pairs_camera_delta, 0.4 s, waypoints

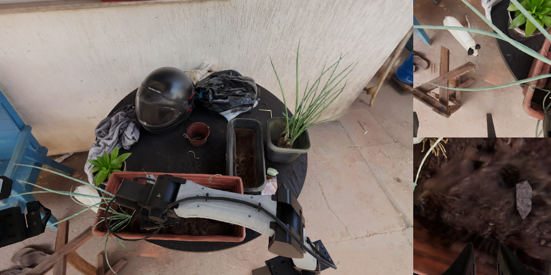R -146 244 623, -25 52 81, 95 -4 32, 21. L -414 187 467, -15 15 98, 95 -25 18, 98. Camera 800, 0 -58 -82

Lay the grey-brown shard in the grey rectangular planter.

R: position x=+15 y=-11 z=+19 rotation rx=+4.4 ry=+4.3 rz=-7.6 grip=+3 | L: position x=+0 y=+0 z=+0
